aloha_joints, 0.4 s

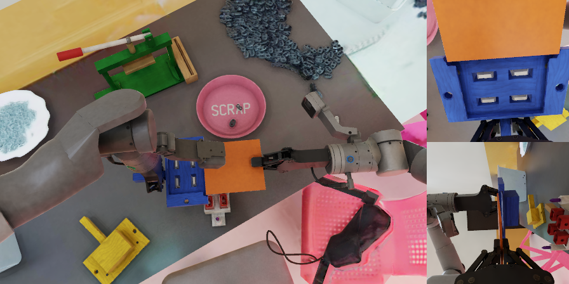R joints 33 80 -74 -102 125 36 50, 332 -151 175, 27 96 1, 0 1 -100, 3. L joints -115 17 117 -97 -50 52 -56, 375 32 151, 0 0 -100, -97 25 0, 15. Camera 168 -52 855, 32 -5 -95, -32 -95 -6
[-2.001, 0.298, 2.035, -1.696, -0.877, 0.902, -0.984, 0.21, 0.568, 1.392, -1.290, -1.773, 2.190, 0.630, 0.865, 0.04]

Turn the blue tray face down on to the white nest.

[-2.000, 0.298, 2.035, -1.696, -0.877, 0.902, -0.984, 0.00, 0.562, 1.357, -1.297, -1.750, 2.177, 0.614, 0.865, 0.00]
